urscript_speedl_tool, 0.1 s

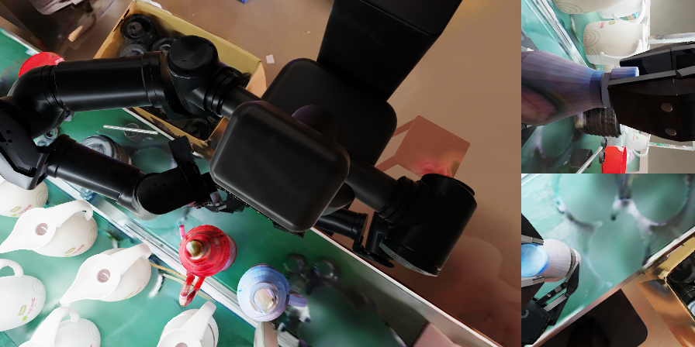R -164 850 185, -7 99 16, 92 0 39, 32. L -172 958 190, -98 17 12, 12 0 99, 58. Camera 1076, 0 96 27, 100 0 0

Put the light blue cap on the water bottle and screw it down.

speedl(in_tool([-0.005, -0.001, 0.003, -0.13, 0.01, 0.73]), a=5) # right
rq_move(195) # right
speedl(in_tool([0.000, 0.000, 0.000, 0.00, 0.00, 0.00]), a=5) # left
rq_move(214) # left
